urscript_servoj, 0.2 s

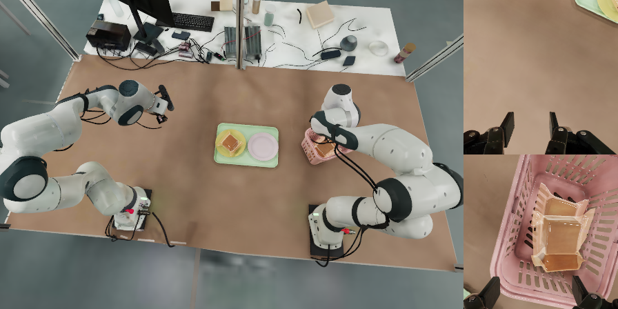R joints 2 -14 12 -144 -4 126 64, 406 -444 197, -7 -13 -99, -73 -67 14, 88. L joints -44 -27 24 -154 23 142 23, 423 381 243, 25 -5 -97, -84 -51 -19, 46. Camera -146 -16 1266, 35 2 -94, 8 -100 1
servoj([0.0354, -0.2450, 0.2143, -2.5187, -0.0741, 2.2038, 1.1098]) # right
rq_move(0) # right
servoj([-0.7660, -0.4781, 0.4240, -2.6815, 0.4040, 2.4818, 0.4060]) # left
rq_move(121) # left

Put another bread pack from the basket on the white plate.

servoj([-0.0002, -0.2689, 0.1447, -2.5333, -0.0381, 2.1853, 1.0135]) # right
